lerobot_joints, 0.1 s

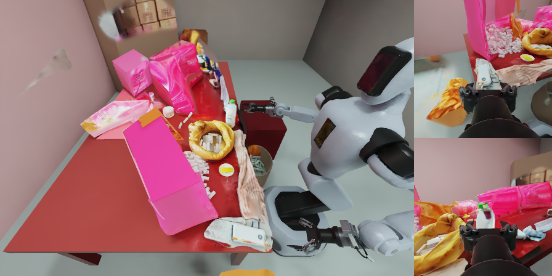R joints -103 71 70 117 44 -8 -7, 373 -564 199, 93 -34 -14, -35 -93 -10, 90. L joints 122 -70 -72 -137 -26 30 28, 296 335 141, 77 -21 -60, -27 -96 -2, 90. Camera 650 560 948, 0 -72 -70, -100 0 0
{"right_j1.pos": -103.5, "right_j2.pos": 71.5, "right_j3.pos": 70.5, "right_j4.pos": 116.7, "right_j5.pos": 44.0, "right_j6.pos": -8.1, "right_j7.pos": -7.3, "right_grip.pos": 100, "left_j1.pos": 122.1, "left_j2.pos": -69.6, "left_j3.pos": -71.7, "left_j4.pos": -136.7, "left_j5.pos": -26.4, "left_j6.pos": 29.7, "left_j7.pos": 27.6, "left_grip.pos": 100}

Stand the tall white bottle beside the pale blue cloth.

{"right_j1.pos": -104.0, "right_j2.pos": 71.1, "right_j3.pos": 70.3, "right_j4.pos": 116.7, "right_j5.pos": 44.2, "right_j6.pos": -7.8, "right_j7.pos": -7.0, "right_grip.pos": 100, "left_j1.pos": 122.1, "left_j2.pos": -69.6, "left_j3.pos": -71.7, "left_j4.pos": -136.7, "left_j5.pos": -26.4, "left_j6.pos": 29.7, "left_j7.pos": 27.6, "left_grip.pos": 100}
